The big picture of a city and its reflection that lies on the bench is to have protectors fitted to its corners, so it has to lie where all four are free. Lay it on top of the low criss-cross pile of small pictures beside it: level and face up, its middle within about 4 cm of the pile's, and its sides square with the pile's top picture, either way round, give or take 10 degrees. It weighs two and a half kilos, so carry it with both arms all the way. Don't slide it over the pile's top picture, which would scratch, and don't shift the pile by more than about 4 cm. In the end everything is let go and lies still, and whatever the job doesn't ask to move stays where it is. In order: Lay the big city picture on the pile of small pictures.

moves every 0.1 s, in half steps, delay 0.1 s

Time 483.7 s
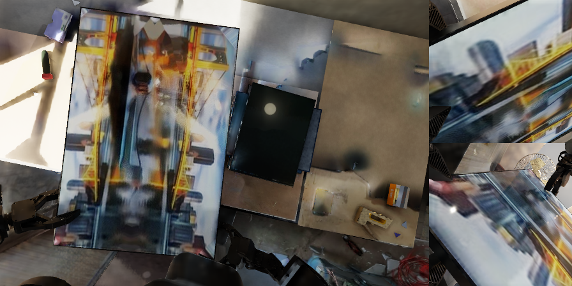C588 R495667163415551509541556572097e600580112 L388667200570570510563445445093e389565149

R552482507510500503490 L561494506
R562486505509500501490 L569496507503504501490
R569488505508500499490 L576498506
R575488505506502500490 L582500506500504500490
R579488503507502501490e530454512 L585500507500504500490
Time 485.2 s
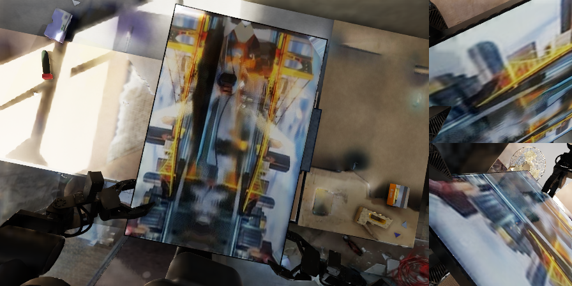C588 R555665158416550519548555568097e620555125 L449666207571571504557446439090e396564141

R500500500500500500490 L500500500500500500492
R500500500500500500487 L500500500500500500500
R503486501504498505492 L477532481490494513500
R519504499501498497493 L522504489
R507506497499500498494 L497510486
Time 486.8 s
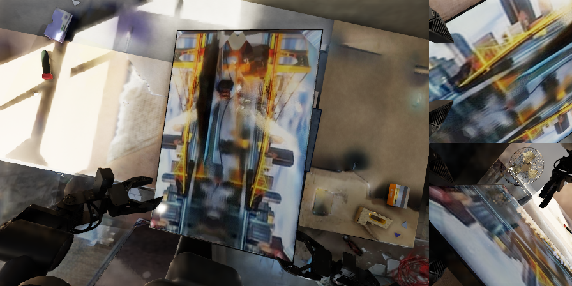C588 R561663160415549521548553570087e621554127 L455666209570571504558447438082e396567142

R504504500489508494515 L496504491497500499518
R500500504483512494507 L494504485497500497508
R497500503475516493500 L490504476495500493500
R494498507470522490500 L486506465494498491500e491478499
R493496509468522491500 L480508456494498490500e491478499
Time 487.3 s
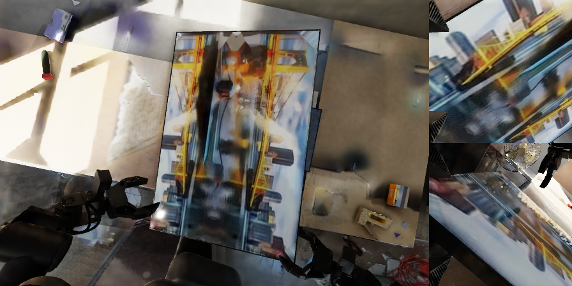C588 R562665164423559525562559552103e624547137 L454666207574567504555444438103e396566142

R491496514468520491500 L477512447492500486500
R496496532475516493500 L478516444491500484500
R498494548481514495500 L477522442491498482500
R504496563488508496500 L477526442490498480500
R504496569 L476530445491498482500
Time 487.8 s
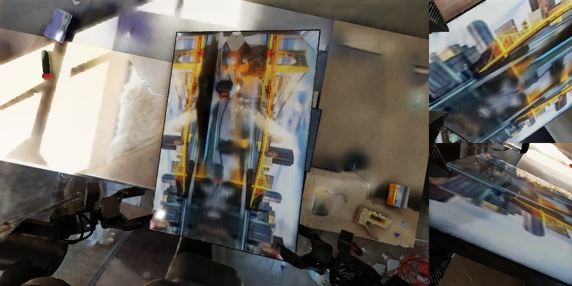C588 R563665173431569522572563528103e627540150 L449669194584554500544432441103e396566142

R506498579 L479530448493498481500
R507498583501500502500 L482532449492498480500
R511500586 L482536455493498481500e504546522
R511502586 L485536463493498481500e504550526
R507500583 L487534468493500483500
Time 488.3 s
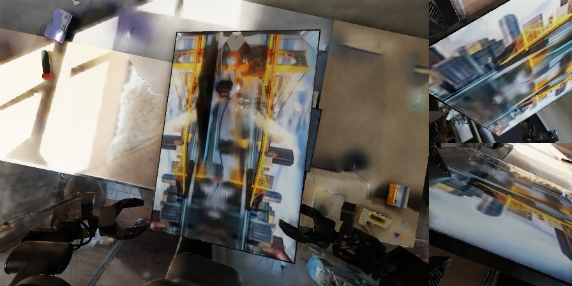C588 R566665194431569522572563528103e627540155 L445675182593538498531422445103e398575145

R508500579 L492534475495500487500
R507502572e498512539 L497532488496500489500
R505504567e497512540 L500528496496500491500
R503502557 L503524501
R501502547 L502522499
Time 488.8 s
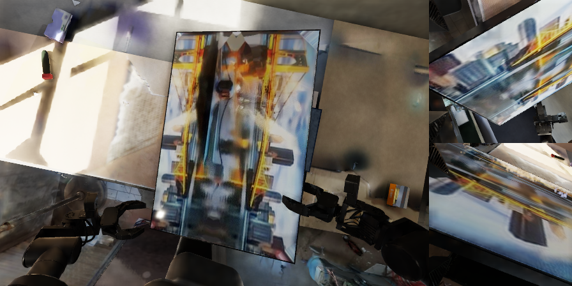C588 R568665211431569523572563528103e627543162 L443682179595530497524419447103e400585150

R501504530 L503516497
R499502520 L502510495
R499502507 L502504495e493500509
L501502493e490498508
R497500497 L496502491
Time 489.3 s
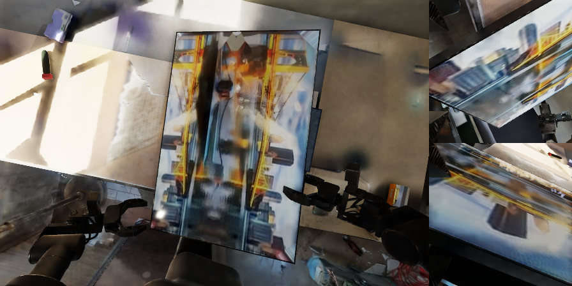C588 R569666217431569523572563529103e626543168 L444684180596529498523419446103e400587153

R496500500 L497504493
R496500500 L500502494
R497500499 L500502494
L500502494
L500502494
R497500497 L500502494
R497500497 L500502494
L500502496
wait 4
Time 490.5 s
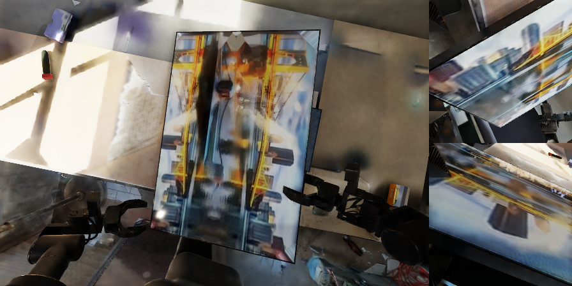C588 R569666217431569522572563529103e626543168 L444684179596529497523418447103e400587153

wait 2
L503502501499498498500
L504504500
L514506503503498497500
L519506503502498495500
L529508502
L532510504503498497500
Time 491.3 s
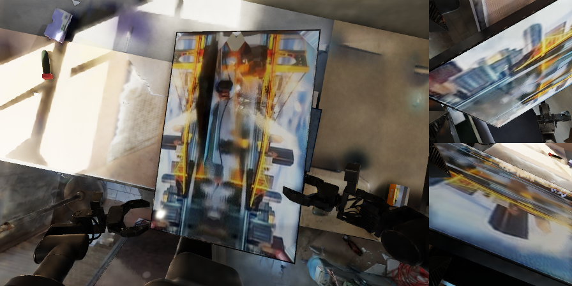C588 R568666217431569522572563529103e626543168 L447686179596527499522418448103e402590154

R498500501504496499500 L536510503
R497500499506494498500 L538510502e504506505
R497500499509490496500 L538508502e500504504
R499502496513488495500 L535506501
R500502496513488495500 L531504503
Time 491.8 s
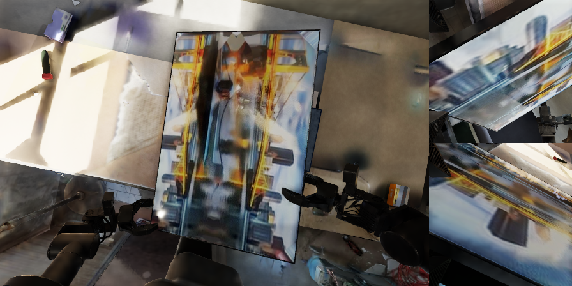C588 R568666216431569522571559538103e626544168 L455689179596527500522418447103e404592154

R500502494512488493500 L530504501504500499500
R499502496512488493500 L521504498510502498500
R497498499513488495500 L512506497517504500500
R500500500513490495500 L503506497522506500500
R501500497511492496500 L500504496521506498500
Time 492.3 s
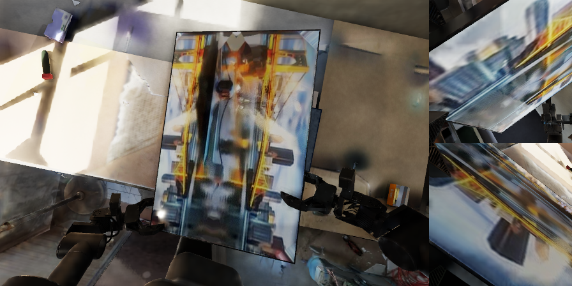C588 R567666215432570521569551552103e626544167 L459690178596526500521423439103e407594154

R501500497507494497500 L499504498517504500500
R502500499506496498500 L498504501513502499500e497508514
R503500501504500499492 L498502501506502500492e494504511
R503500501502502499492 L497502499503502501492
R501500502500500500484 L499498503500500500484
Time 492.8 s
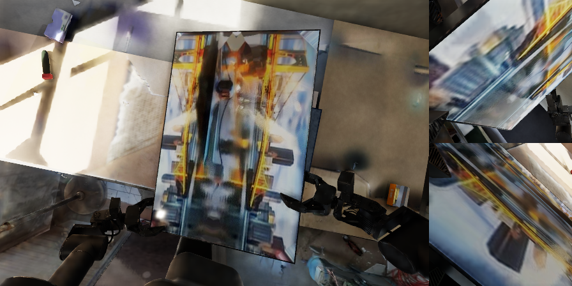C588 R567666215432570522567547557101e626544166 L459691177597526499518430431101e408597156

R501500502500500500484 L500498504500500500484
R501500502500500500485 L500498504502500499485
R501500502502500499486 L500498504504500499487
R501500502502500499492 L501498504502500499492
R501500502502500499492 L502498506503500501492
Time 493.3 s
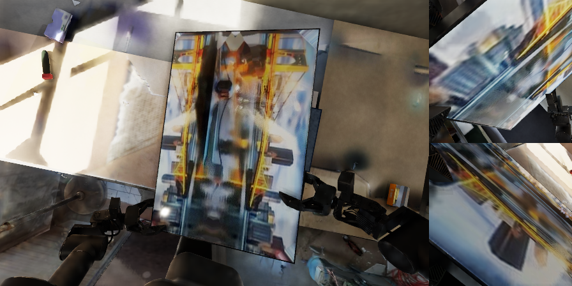C588 R567666215432570522567548557094e626544166 L459691177597526499518430431094e408597156

R503500501502500499492 L502498506503500501492
L502496506
L500496506
L501496508
L501496508
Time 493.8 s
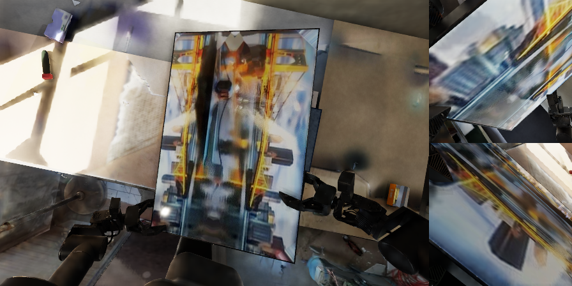C588 R567666214432570523567547557094e626544166 L459691177596527499519430432094e408596155

L501496508
L501496508
L501498508
L501498508
L500498506
L500498506
L501498508
L501498508
R501494502 L500490506
R501488502 L501484508
R500484504 L501484508
R499482509 L501486513506498498490
R498484512 L500488515507498497490
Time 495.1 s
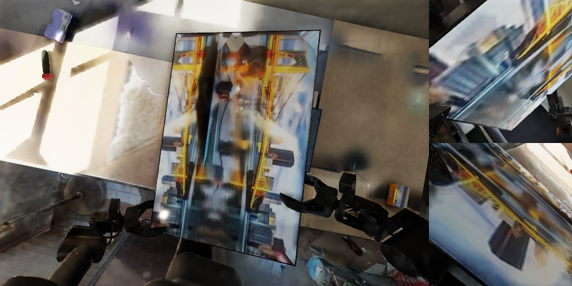C588 R567665213432570522568548556094e626543165 L459690176596527498518429432094e406594154

R499486513 L500490517508498499490
R497486514504498500490 L499492520508500499490e486496508
R497486514506498500490 L499492520508500499490e485496510
R497488514507500501490 L499492520508500499490
R498488512 L501492519508500499490
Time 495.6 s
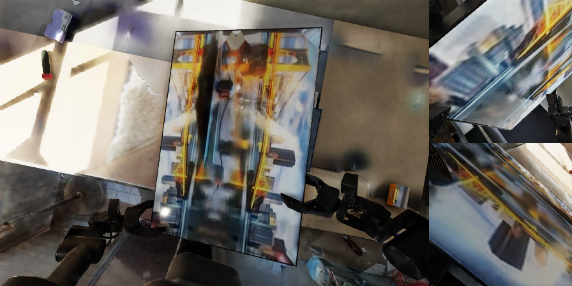C588 R567663214433570523568547556094e626542164 L459689176597526499518430431094e405594155

R497486514 L501492519508500499490
R498486516504498500490 L502492521508500499490
R496486517506498500490 L502490521508500499490
R495486515506498500490 L501488519508500499490
R494486513505498502490 L501486519508500499490
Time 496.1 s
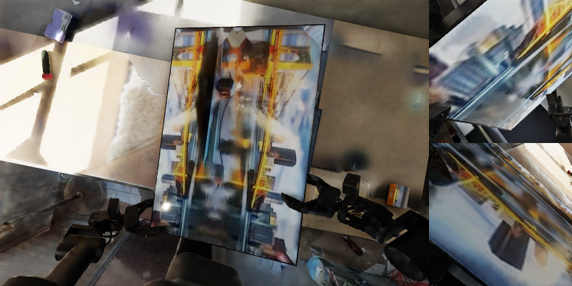C588 R567662215433570524568546557095e627541162 L459688178596526499518431430094e404593155

R497486514505498502490 L501484519508500499490
R496486512506498504490 L501482519509500501490
R494486513506498504490 L499480520507500501490
R494488511506498504490 L498476518507500501490
R494488511504498505490 L497476514507500501490
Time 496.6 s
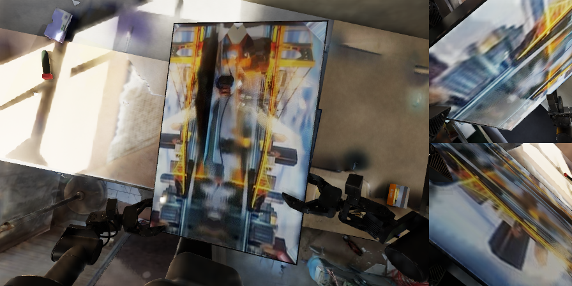C588 R567661215431568525567546558095e627541162 L459686179596528500519432429094e402590153

R494488511504498505490 L497472514508500503490
R494488511504498505490 L498470516508500503490
R493488509505500507490 L497470514508500503490
R495490509505500507490 L497468514505500502490
R495490509503500507490 L496466512505500502490
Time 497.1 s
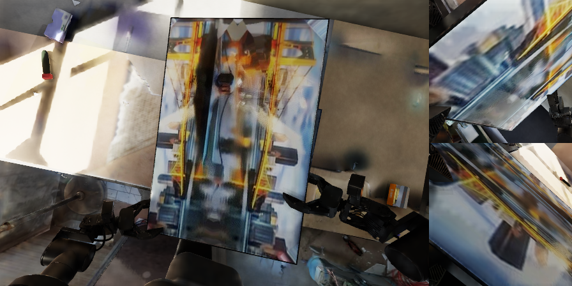C588 R567660215429566526565548559095e627542161 L458681179595532500522434428094e398583151

R494488511505498507490 L497466514506498504490
R494486513505498507490 L497464514508498503490
R494486511505498507490 L498464516508500503490
R496488510503500507490 L500464515506500504490
R496488510504500509490 L500464515506500504490
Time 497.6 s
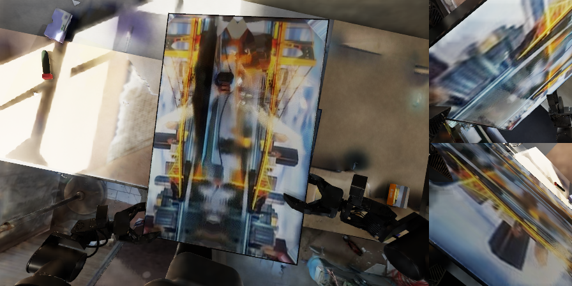C588 R567659215425562526563551559095e627544161 L457674179593537500526436428094e394573148

R494488511506498509490 L499464513506500504490
R492488512505498507490 L497464514506500504490
R492486512505498507490 L499466513506500504490
R494486511505498507490 L501466513506500504490
R494486511505498507490 L501466513508500503490
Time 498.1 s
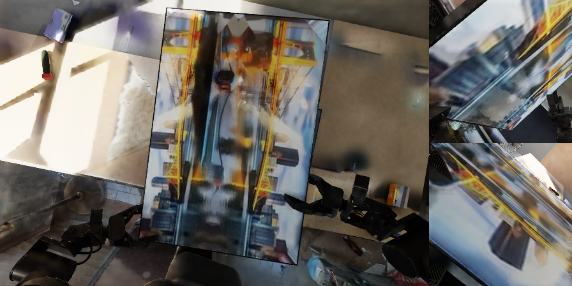C588 R566658215423558526560554559095e627546161 L456669179591542501529437428094e391565146

R494488511505498507490 L501466513508500503490
R496488512505498507490 L501466514506500504490
R496488512505498507490 L501468514506500504490
R494488513505498507490 L501472514507500501490
R494488513505498507490 L501474514507500501490
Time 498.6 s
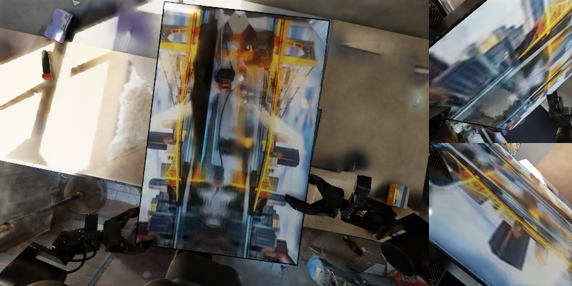C588 R566657215420554526557557559095e627547162 L455662179589546501532440427094e389556145

R496486510504498505490 L503474514505500502490
R494486513506498504490 L503476512505500502490
R494486513506498504490 L503480514507500501490
R496488512506500504490 L503482514507500501490
R496488512 L504484516
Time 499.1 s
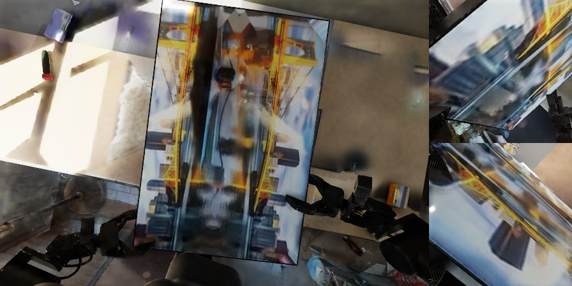C588 R566657215418551526556558560095e626548162 L455659178587549502534441427094e389551145

R496488512 L504486516
R497488514 L506490515
R497488514 L506490515
R497488514 L506492515
R497488514 L506492515
R497488514 L506492515
R497488514 L506492515
R497488514 L506492515
R497490514 L506492515
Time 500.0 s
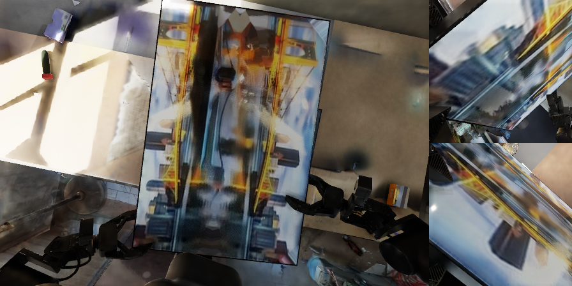C588 R566657215418551527555558560095e626548162 L455658179587549502534442426094e389550144

R497492510 L504492511
R498496505 L504494505
R496498501 L505496502
R498498501 L505496502
R498498501 L505494502
R496498501 L505494502
R496498501 L505496502
R498498501 L506496504
R496498501 L506496504
R496498501 L505496502
R496498501 L505496502
R496498501 L505496502
R501498502 L508496503
R504498500 L510494504
R511500500 L516496507501502497490
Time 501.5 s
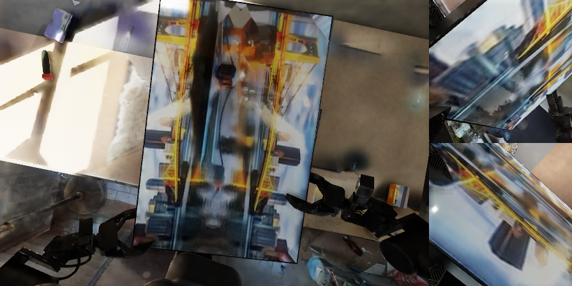C588 R566656217418550527555557561095e626548162 L455658180587549503534443426094e389550145

R516502498 L520500507
R524506495498502501490 L527504509499504498490
R527510491 L531504507
R533512491498504501490 L534506510500506500490
R535512490 L537508511
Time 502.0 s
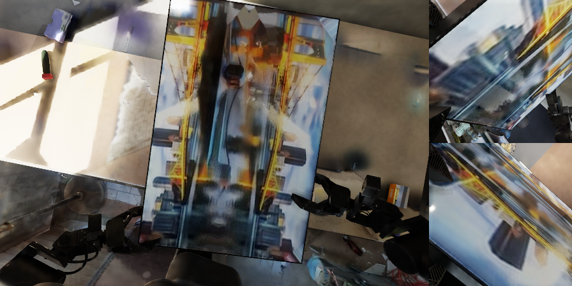C588 R573658216419550529557557559095e626549161 L461659182587549500533442426094e388553146

R539514491499504503490 L541508512499506498490
R541516490499504503490 L544510513499506498490
R542520487498504501490 L545510515500506500490
R543518489498504501490 L545510515500506500490
R544518491498504501490 L545510516502506499490
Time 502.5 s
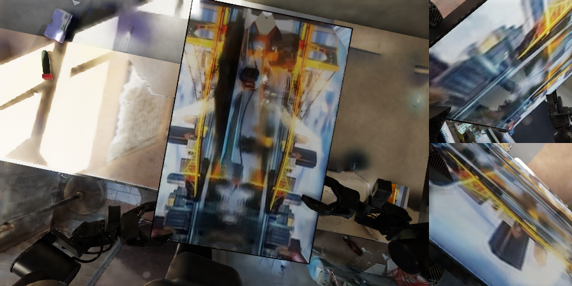C588 R583661214419550532558558557095e626553161 L470662184587549496530441425094e388559147

R546520490498504501490 L547512516502506499490e510540504
R544520491498504501490 L545512516502506499490e510542504
R541518490498504501490 L545512516500506500490
R539518491498504501490 L543512515500506500490
R538516491498504501490 L541510516502506499490
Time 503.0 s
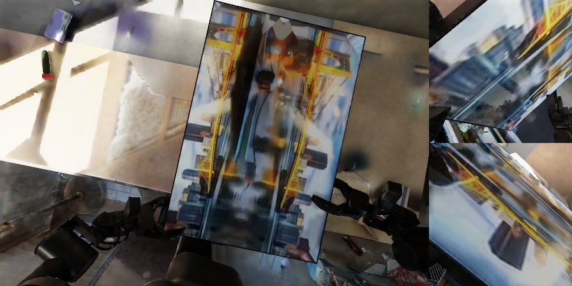C588 R596666212421550534561559553095e625558162 L481666187587549492527440425094e390568149

R532516494 L538510515502506499490
R529518493499504503490 L536510514502506499490
R523518493e493530499 L529512512
R519518493 L525512509
R511518496 L519512505
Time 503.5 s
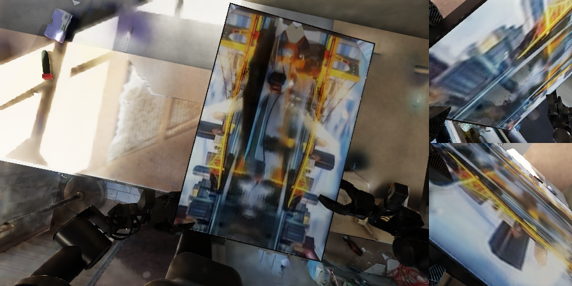C588 R603669211422550536562560551095e623563163 L488669189586549489525440424094e391575152

R506518493498500501490 L512514504
R500514496 L508514503
R499512496 L506512504
R497512497 L504512505
R497514497 L504512505
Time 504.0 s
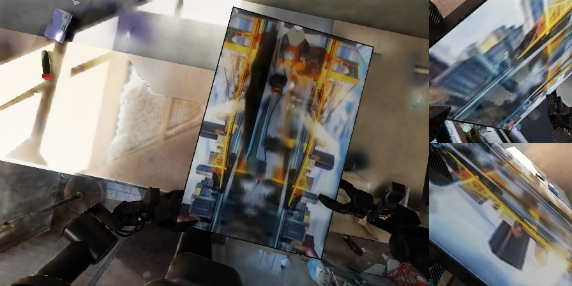C588 R604674211422551536562560550095e622568164 L489673189586549489525439424094e393579153

R497514497 L506512504
R497514497 L506512504
R497512497 L506510504
R497512497 L504510505
R497512497 L504510505
